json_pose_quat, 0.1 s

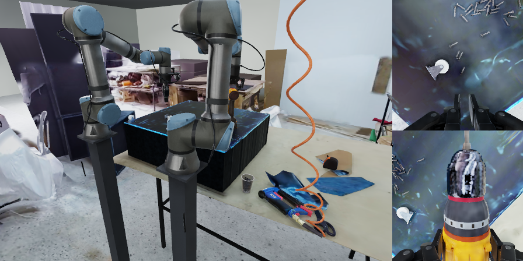R 555 -265 463, 0 0 -100, 66 -75 0, 62. L 405 130 403, 0 1 -100, -63 -77 -1, 16. Camera -662 -834 769, 77 52 -38, 56 -83 0
{"right": {"position": [0.555, -0.265, 0.463], "rotation": [0.002, -0.936, -0.351, 0.001], "gripper": 0.062}, "left": {"position": [0.405, 0.130, 0.403], "rotation": [0.003, -0.942, 0.336, -0.001], "gripper": 0.016}}

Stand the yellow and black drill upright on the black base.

{"right": {"position": [0.556, -0.265, 0.458], "rotation": [0.002, -0.936, -0.351, 0.000], "gripper": 0.023}}
